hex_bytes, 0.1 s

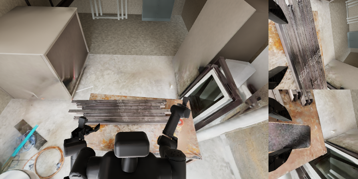R 478 1142 646, 19 82 54, 95 0 -33, 77. L -316 1039 465, 28 59 75, 95 -3 -33, 108. Camera 1231, 1 79 62, 100 -2 0

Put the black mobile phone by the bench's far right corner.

82383A8A97CD7EC837709800800800800800800000
